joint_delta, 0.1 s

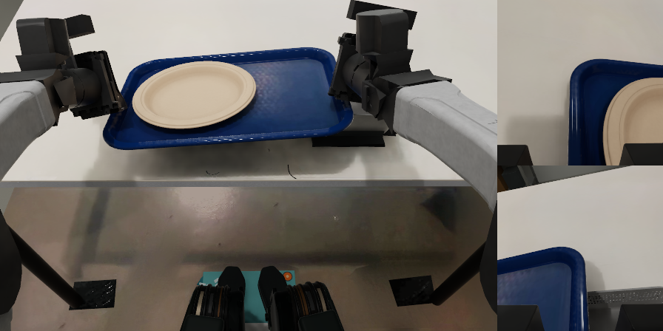R joints 11 127 103 -6 8 16, 608 -136 114, 87 4 -49, -5 -98 -18, 16. L joints 5 127 104 -17 11 -8, 587 264 87, 77 -12 -63, 3 -97 23, 17. Camera 60 24 625, 59 0 -81, -1 -100 -1

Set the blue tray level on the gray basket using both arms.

R463476470585461493484 L471476496564477484483
